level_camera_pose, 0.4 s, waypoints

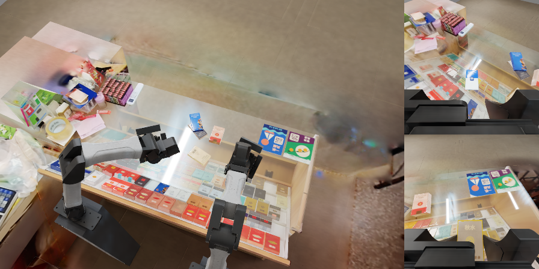R 172 1159 534, 35 73 59, 86 0 -51, 61. L -207 1118 577, -20 72 66, 96 2 26, 73. Camera 1223, 0 86 52, 100 0 0
R543790384535573559586500449061 L448780394480572566596502526073

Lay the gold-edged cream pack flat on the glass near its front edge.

R540789376521568570596499472055 L448780394480572566596502526072
